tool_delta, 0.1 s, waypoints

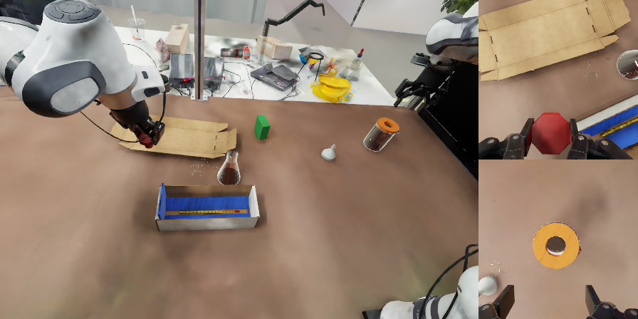R 704 478 722, 0 100 -1, 97 0 -24, 81. L -191 489 462, 8 97 24, 94 0 -33, 44. Camera 717, 10 76 64, 99 -13 0

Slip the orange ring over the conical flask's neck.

R502502525500501499499 L500500500500501500460
